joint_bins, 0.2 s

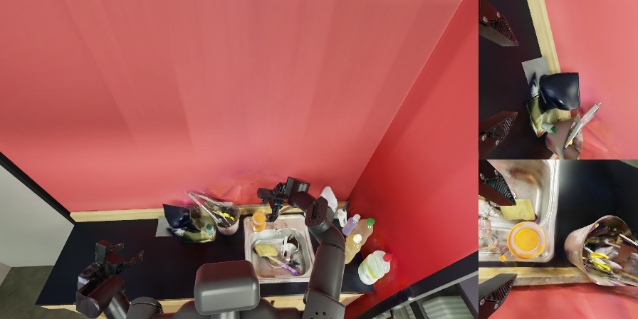R joints -93 -28 129 -51 -53 -4 58, 566 -175 143, -4 40 -91, 100 9 0, 103. L joints 5 7 48 -130 -32 47 -91, 364 455 245, 75 -27 -60, -34 -94 -1, 103. Camera -65 -53 1286, 68 0 -73, -3 -100 -3

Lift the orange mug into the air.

142 137 126 144 127 123 124 254 128 128 128 128 128 128 128 255
